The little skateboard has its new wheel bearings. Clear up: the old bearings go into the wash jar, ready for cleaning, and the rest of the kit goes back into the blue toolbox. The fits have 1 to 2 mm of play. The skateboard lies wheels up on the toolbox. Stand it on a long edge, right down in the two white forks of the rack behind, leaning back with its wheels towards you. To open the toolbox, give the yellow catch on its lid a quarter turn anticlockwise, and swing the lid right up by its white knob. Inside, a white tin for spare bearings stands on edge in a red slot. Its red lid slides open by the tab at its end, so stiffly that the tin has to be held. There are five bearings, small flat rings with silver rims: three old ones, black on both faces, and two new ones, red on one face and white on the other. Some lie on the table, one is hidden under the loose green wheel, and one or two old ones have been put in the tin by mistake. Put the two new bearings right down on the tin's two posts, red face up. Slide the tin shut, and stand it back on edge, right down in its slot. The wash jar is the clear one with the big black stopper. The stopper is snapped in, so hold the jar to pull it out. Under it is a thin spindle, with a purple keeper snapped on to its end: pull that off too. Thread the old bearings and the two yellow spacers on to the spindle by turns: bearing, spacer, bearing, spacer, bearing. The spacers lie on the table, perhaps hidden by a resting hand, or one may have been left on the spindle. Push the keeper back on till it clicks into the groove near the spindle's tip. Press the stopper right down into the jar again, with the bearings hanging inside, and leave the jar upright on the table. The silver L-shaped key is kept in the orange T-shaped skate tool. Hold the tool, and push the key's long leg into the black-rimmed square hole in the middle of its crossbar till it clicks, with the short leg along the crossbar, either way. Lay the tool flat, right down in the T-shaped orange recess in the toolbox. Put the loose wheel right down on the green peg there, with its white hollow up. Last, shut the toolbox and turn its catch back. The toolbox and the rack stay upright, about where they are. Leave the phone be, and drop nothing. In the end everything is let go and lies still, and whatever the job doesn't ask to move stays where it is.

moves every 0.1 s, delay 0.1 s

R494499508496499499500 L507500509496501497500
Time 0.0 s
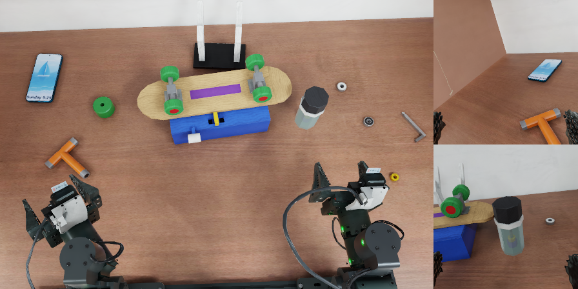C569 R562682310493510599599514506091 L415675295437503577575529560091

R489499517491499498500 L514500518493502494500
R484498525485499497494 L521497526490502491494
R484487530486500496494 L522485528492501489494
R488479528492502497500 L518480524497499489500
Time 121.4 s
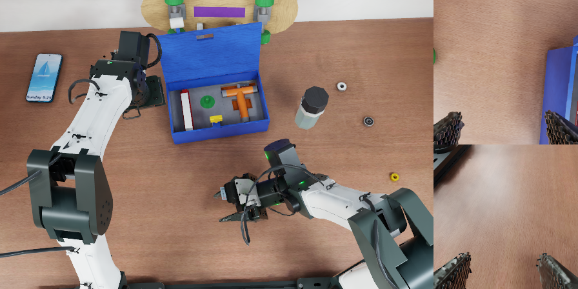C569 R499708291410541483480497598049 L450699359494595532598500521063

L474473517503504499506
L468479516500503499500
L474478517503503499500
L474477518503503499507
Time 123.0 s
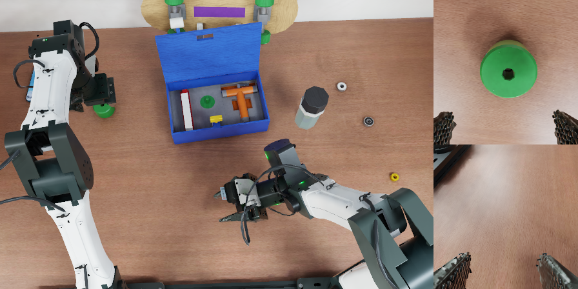C569 R499708291410541483480497598049 L422708360497600507598502519075

L502491511507501500500
L502489512507501500500
L502486511507501500500
L502484512507501500500
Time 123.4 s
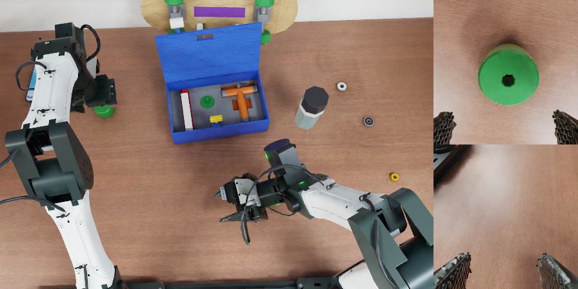C569 R499708291410541483480497598049 L422709359497600507598502519075

L502484512507501500500
L502483512507501500500
L502483512507501500500
L502484511507501500500
L501484510506501500500
L501485507505501501500
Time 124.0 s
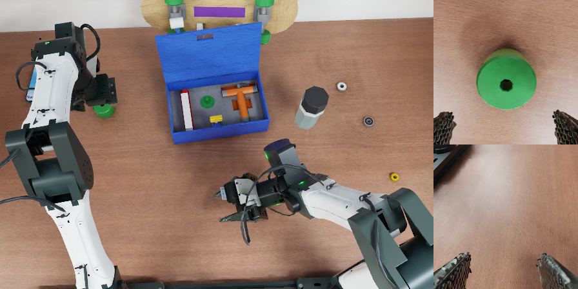C569 R499708291410541483480497598049 L422709361498600509598501518075

L501485506505500501500
L500486505504500501500
L499487504503500501500
L499491502
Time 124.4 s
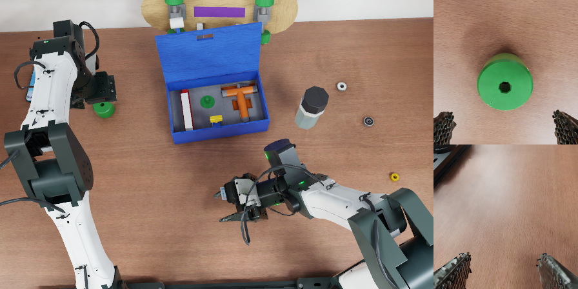C569 R499708291410541483480497598049 L422707362497599513598501518075

L500497500
L500500498
L500501498
L500501498
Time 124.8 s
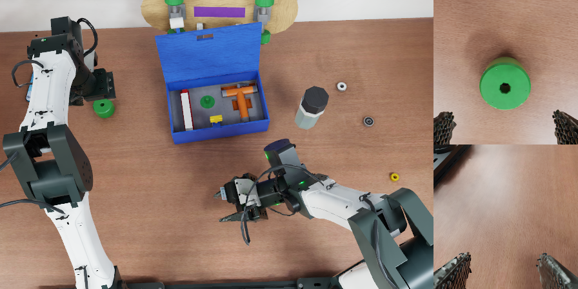C569 R499708291410541483480497598049 L422705362497599513598501518075

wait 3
L499508500
L500515501
L500522501
L501529497
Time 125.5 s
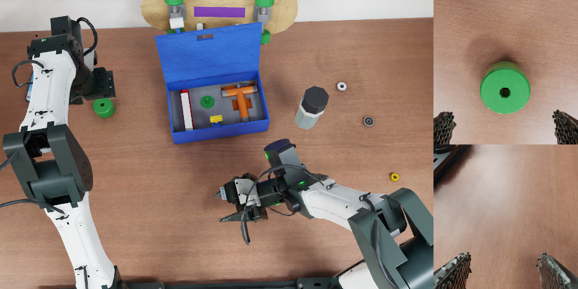C569 R499708291410541483480497598049 L421706364496599516598501518075

L501526495496500499500
L501526495496500499500
L501528496496500499500
L501531496495500499500
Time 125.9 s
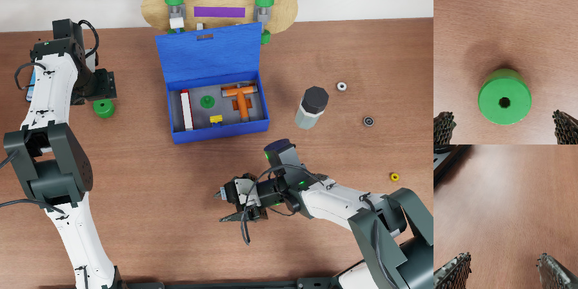C569 R499708291410541483480497598049 L421708365496598518598500518075

L501529494494500499500
L501532494494500499500
L501535495494500499500
L501538494493500499500
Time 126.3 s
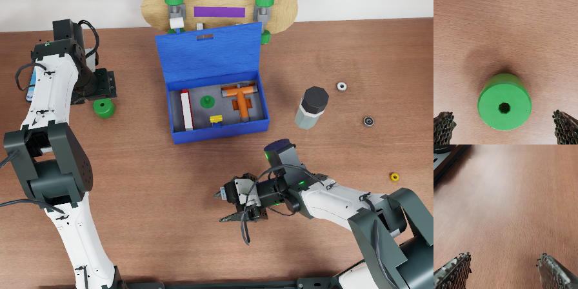C569 R499708291410541483480497598049 L421708367496598520598500518075

L502540492492500499500
L502538492492500499500
L502534491493500499500
L502531491493500499500
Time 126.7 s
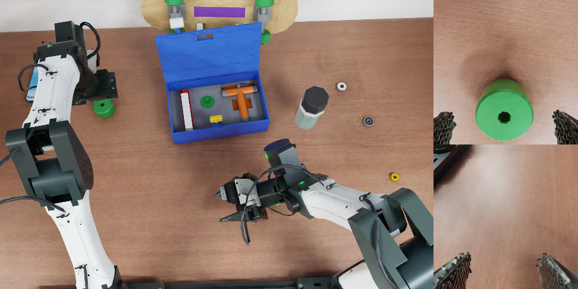C569 R499708291410541483480497598049 L421711367496598519598500518075

L502530491493500499500
L502529491493500499500
L501529491493500499500
L501525492494500499500
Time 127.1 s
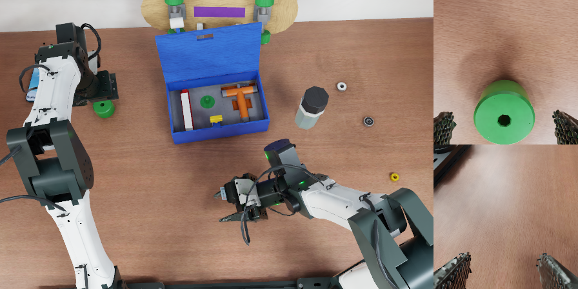C569 R499708291410541483480497598049 L421715366497599516598500518075

L501516495496500499500
L500505499
hold
hold
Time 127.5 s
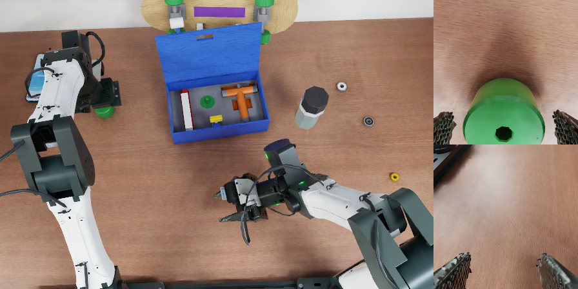C569 R499708291410541483480497598049 L421719364497599513598500518075

hold
L500499501500500500460
L500499501500500500460
L500499501501500500460
L500499501501500500460
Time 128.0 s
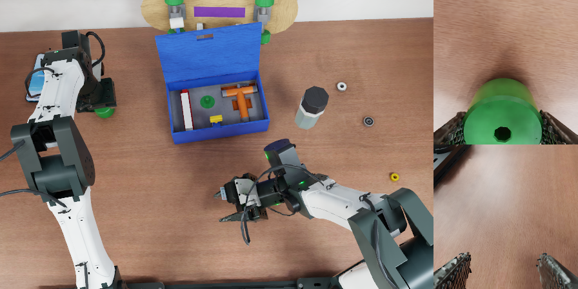C569 R499708291410541483480497598049 L421719364497599513598500518052

L500499501500500500460
L500499499500500500460
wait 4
R501486503496501499500 L499493505502500501490
R501472505492503499500 L498487511504500501490
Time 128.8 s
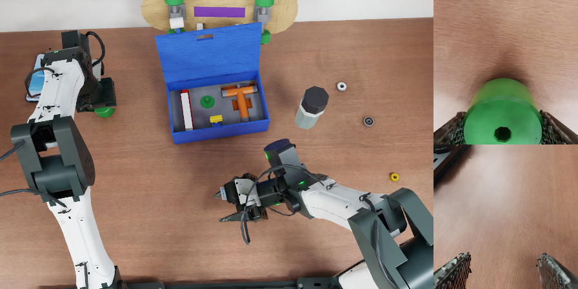C569 R500708289411542481480501598049 L421719365497599513598500518052

R499459513489506501500 L500467508505500500490
R497452521486509502500 L503448506506501499490
R498460519481510501505 L513445499512503495490
R498466518480510501505 L523443497520505491490
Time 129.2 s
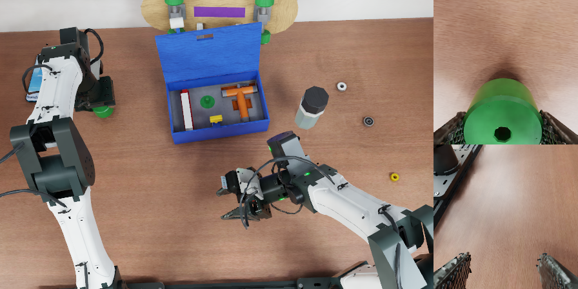C569 R500698292411541481487517598052 L422714364498599513598499518052

R499476514485507501500 L522451494518505491490
R499475514484507501500 L526459488516507489490
R499472514483507501500 L530468484516508487490
R499475514486507501500 L527474484512507488490
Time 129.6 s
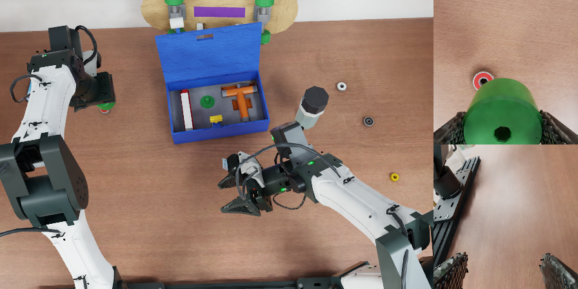C569 R501692294410539480495535593054 L429703360508595530599488512052

R499474514485507501500 L530467485514508488490
R500473514483508500500 L532463485518508487490
R499474514487507501500 L528467485515508488490
R499473514486507501505 L530464484515508487490
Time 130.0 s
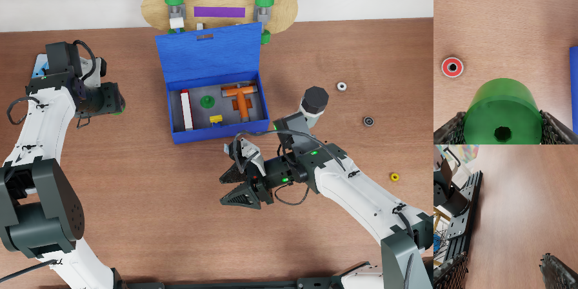C569 R501686297409537481502550587054 L436697354520589541597476504052

R500472513483508501505 L533465484517509486490
R500474513486507501500 L529470484514508488490
R500473513485507501500 L530467483515508487490
R501471513483508501500 L532465482517509486490
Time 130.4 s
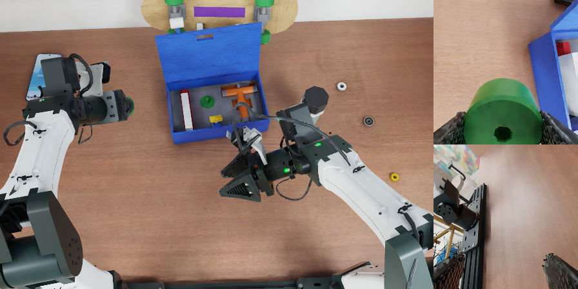C569 R501681299409536481509564577059 L443690350532579552594467494052

R500473513486507501500 L529470482514508487490
R500473513485507501500 L531467481514508486490
R501472513483507500500 L534466480515508485490
R501474513486507501500 L531471481512508486490
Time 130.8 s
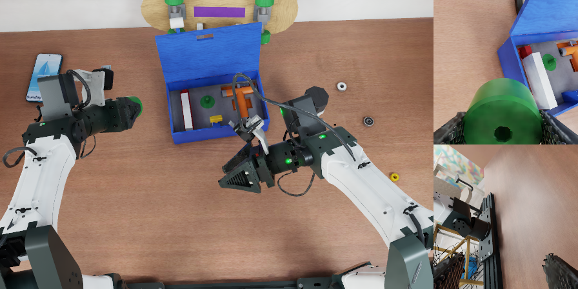C569 R502675302408534481515576563059 L450683344543566561590459482052

R500475514485507501505 L534468479513509485490
R501475514482508500505 L536468478514509484490
R501477513485507500500 L532472478511509486490
R501478513484507500500 L534470477511509485490
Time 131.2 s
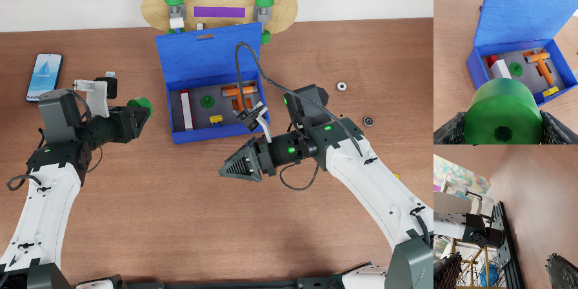C569 R502669304407532483520585550063 L458676339553551567583453470052

R501478513482508500500 L535470476513510485490
R501479513485507500500 L532475477510509486490
R501479513483507500500 L532473475510509486490
R501478514481508500500 L533472474511510485490
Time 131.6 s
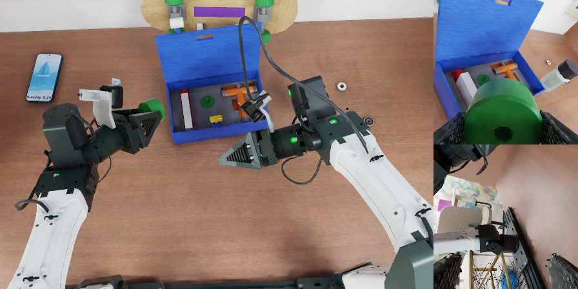C569 R502665306406530484524591534063 L466669334562534570575450457052

R501481514484507500500 L529476475508509487490
R501481514481507500505 L530479473508510486490
R501481515479508499505 L533479472511510485490
R501484514484507500500 L527485476507509487490
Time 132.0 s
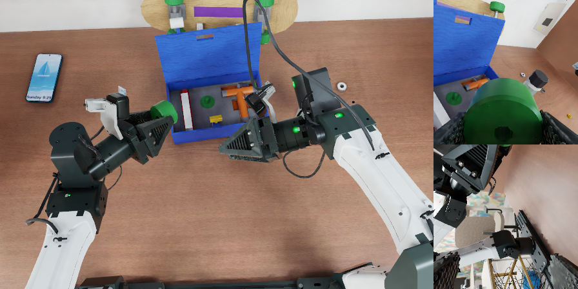C569 R503660309405529486526595518067 L473662328570517570567451445052

R502484514482507499500 L527487475505509487490
R502483515479508499500 L529485474508509486490
R501485514484507500500 L524488478506507489490
R501485514482507500500 L517490483502505490490
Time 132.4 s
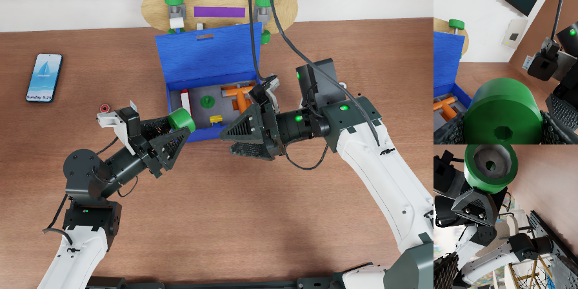C569 R503655312405528488528596497068 L484656320579497562553452430052

R502484515480508499500 L514487486504504491490
R502482517477509499505 L510488490503502493490
R502485517475510499505 L505496495499500495490
R495491515477509499500 L501499499498499497490
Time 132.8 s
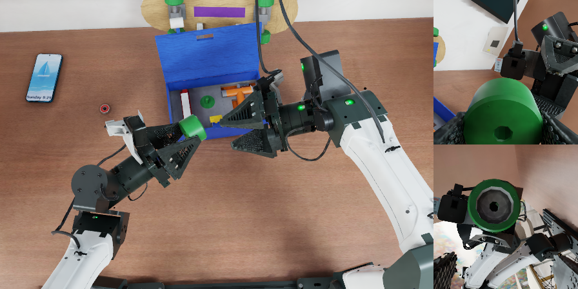C569 R503651315404527490529593476072 L487654316581489558547452426052

R490495514481508499500 L500497499
R490499509485505499500 L501496499
R490504504488503498500 L501496499
R489507502492502498500 L500497499
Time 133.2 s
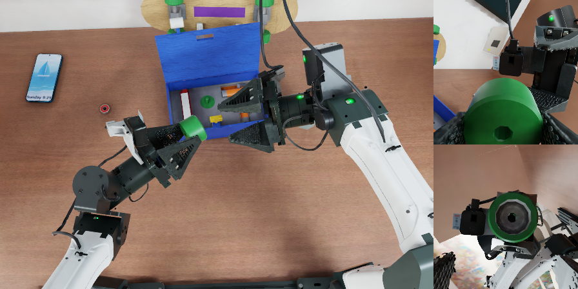C569 R502648318403525493526589463072 L487654316580489559547450427052

R488509502494501498500 L500497499
R489510501495501497500 L500498499
R489509501496501497500
R489510502497501498500
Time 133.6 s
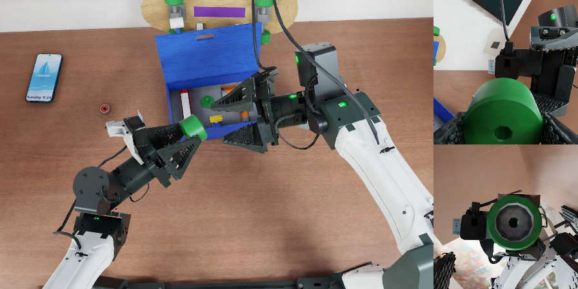C569 R498649318403525493526589461072 L487653316580488559547450427052

R492510502497502498500
R495509502496502498500
R497507502497501498500
R497505502
